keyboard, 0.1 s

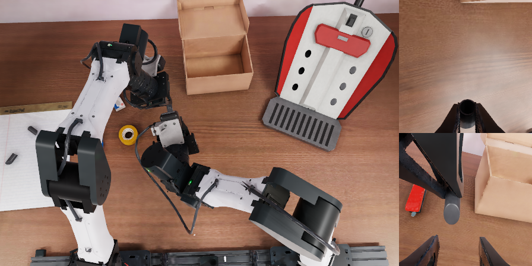R -66 794 323, -8 36 93, 97 -18 16, 33. L -87 781 377, 43 90 3, 90 -43 8, 12. Camera 913, 0 94 35, 100 0 0

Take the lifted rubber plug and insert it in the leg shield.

L> x8
